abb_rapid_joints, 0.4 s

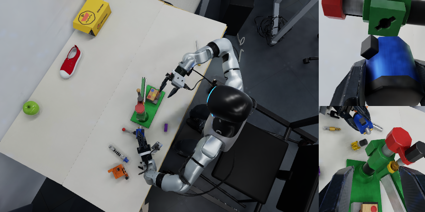R joints -85 -68 43 -26 63 36 36, 265 14 257, 17 87 -47, 93 1 37, 40. L joints -22 79 -40 24 35 -50 51, 292 213 126, 70 -71 1, -9 -10 -99, 38. Camera 156 274 1159, 11 -21 -97, -88 -47 0
T_ROB_R: MoveAbsJ [-84.6,-68.5,42.6,-26.5,63.3,36.3,36.0], vmax, fine, tool0;
T_ROB_R: g_MoveTo 40.4;
T_ROB_L: MoveAbsJ [-21.9,78.9,-40.2,24.0,34.6,-50.1,50.9], vmax, fine, tool0;
T_ROB_L: g_MoveTo 37.9;

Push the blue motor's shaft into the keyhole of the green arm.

T_ROB_R: g_MoveTo 41.5;
T_ROB_L: MoveAbsJ [-24.9,78.1,-39.2,22.0,39.0,-46.0,49.8], vmax, fine, tool0;
T_ROB_L: g_MoveTo 0.2;
